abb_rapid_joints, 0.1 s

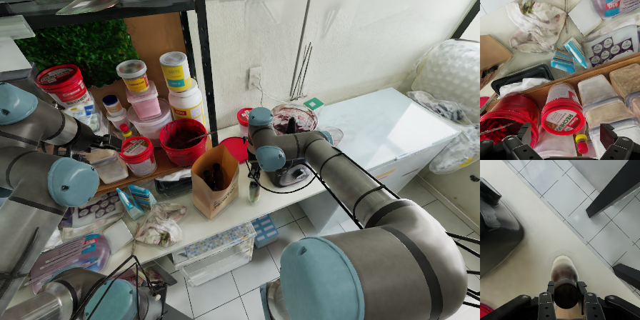R joints 96 -94 115 -111 -90 -58, 417 -124 181, -1 -1 -100, -91 42 0, 32. L joints 72 -126 112 -104 -82 -15, 381 359 410, 47 0 -88, 2 100 1, 87. Camera -102 -31 907, 65 -3 -76, -5 -100 0
T_ROB_R: MoveAbsJ [96.5,-94.0,114.9,-110.7,-90.3,-58.4], vmax, fine, tool0;
T_ROB_R: g_MoveTo 31.7;
T_ROB_L: MoveAbsJ [71.6,-125.7,112.3,-104.0,-81.8,-14.6], vmax, fine, tool0;
T_ROB_L: g_MoveTo 87.2;

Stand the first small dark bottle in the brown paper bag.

T_ROB_R: MoveAbsJ [96.5,-94.3,114.7,-110.5,-90.3,-58.4], vmax, fine, tool0;
T_ROB_R: g_MoveTo 0.0;
